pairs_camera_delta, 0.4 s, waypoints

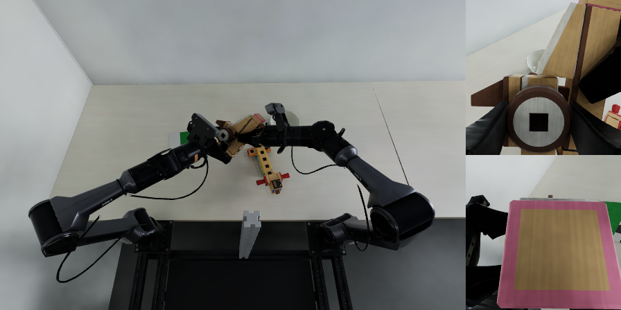R 36 -55 758, -88 -2 48, 48 -17 86, 31. L -27 -59 758, 60 -35 72, 72 63 -30, 51. Camera 934, 0 -48 -88

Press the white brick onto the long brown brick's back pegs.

R: position x=+0 y=-4 z=-1 rotation rx=+0.2 ry=+0.0 rz=+0.7 grip=-31 | L: position x=+7 y=+7 z=-2 rotation rx=+3.2 ry=-1.4 rz=+2.4 grip=-41
